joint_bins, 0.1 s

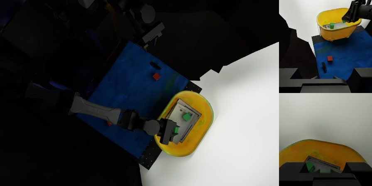R joints 18 157 150 -11 -4 4, 690 -11 131, 88 36 -31, 35 -93 -9, 26. L joints -1 82 72 -32 11 10, 386 216 193, 72 -21 -66, -28 -96 0, 42. Camera 517 -55 1066, -6 9 -99, 83 56 0

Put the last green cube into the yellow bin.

128 130 128 129 128 128 0 128 128 128 128 128 128 144
